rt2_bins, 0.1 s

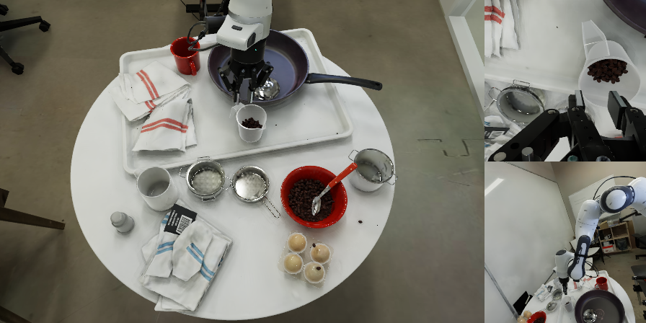R 681 20 151, 27 -7 -96, -28 95 -15, 28. Camera 1179 8 769, -46 1 -89, 1 100 1

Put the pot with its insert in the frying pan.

0 139 124 128 126 129 134 170
